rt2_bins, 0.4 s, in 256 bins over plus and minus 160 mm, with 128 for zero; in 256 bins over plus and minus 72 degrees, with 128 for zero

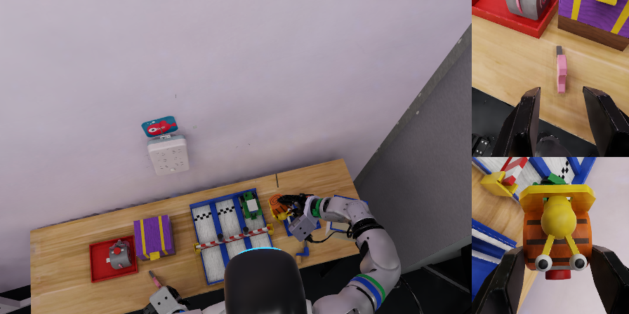R 324 -109 124, 32 65 -68, 40 56 73, 50. L 121 236 49, 66 47 -58, 58 -81 0, 35. Camera -32 31 1159, 44 -1 -90, -5 -100 -1

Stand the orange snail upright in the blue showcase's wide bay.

0 128 118 122 104 115 140 231 128 128 128 128 128 128 147
